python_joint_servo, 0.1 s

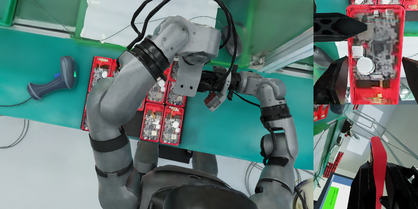R joints -56 -30 32 30 -96 -56 -53, 290 36 173, -4 100 5, -45 -6 89, 14. L joints -128 36 -115 34 -22 -53 -75, 318 56 205, 11 6 -99, -3 100 6, 63. Camera 161 91 724, 6 2 -100, 19 -98 -1
right.servo_j([-0.985, -0.529, 0.553, 0.527, -1.671, -0.971, -0.930])
right.gripper.move(0.014)
left.servo_j([-2.242, 0.627, -2.002, 0.590, -0.377, -0.921, -1.305])
left.gripper.move(0.063)

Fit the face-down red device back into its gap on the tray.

right.servo_j([-0.987, -0.535, 0.562, 0.523, -1.659, -0.966, -0.925])
right.gripper.move(0.001)
left.servo_j([-2.240, 0.623, -2.002, 0.605, -0.383, -0.932, -1.312])
left.gripper.move(0.050)
